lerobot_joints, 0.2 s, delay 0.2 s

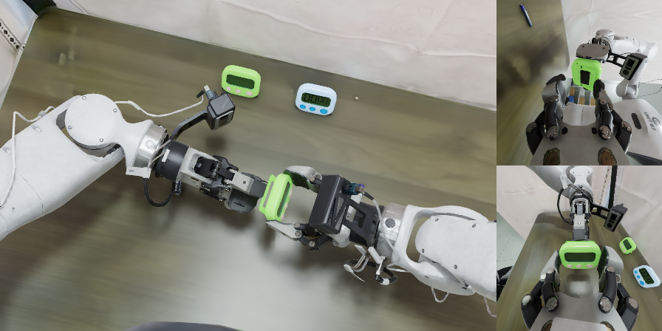R joints 15 -63 -64 -92 -14 -13 -48, 390 -1 187, 13 97 -21, 99 -13 0, 72. L joints 40 -58 -23 -62 -50 -22 -68, 395 34 174, -13 -98 -13, -2 -13 99, 49. Camera 184 -2 1044, 27 6 -96, 21 -98 0
{"right_j1.pos": 15.4, "right_j2.pos": -63.4, "right_j3.pos": -64.1, "right_j4.pos": -92.1, "right_j5.pos": -13.8, "right_j6.pos": -12.6, "right_j7.pos": -48.2, "right_grip.pos": 60, "left_j1.pos": 39.7, "left_j2.pos": -58.0, "left_j3.pos": -23.3, "left_j4.pos": -61.6, "left_j5.pos": -50.4, "left_j6.pos": -22.4, "left_j7.pos": -68.2, "left_grip.pos": 41}

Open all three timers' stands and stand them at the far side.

{"right_j1.pos": 15.4, "right_j2.pos": -63.4, "right_j3.pos": -64.2, "right_j4.pos": -92.0, "right_j5.pos": -13.8, "right_j6.pos": -12.6, "right_j7.pos": -48.1, "right_grip.pos": 26, "left_j1.pos": 39.6, "left_j2.pos": -57.8, "left_j3.pos": -23.3, "left_j4.pos": -63.4, "left_j5.pos": -49.8, "left_j6.pos": -21.4, "left_j7.pos": -66.7, "left_grip.pos": 40}
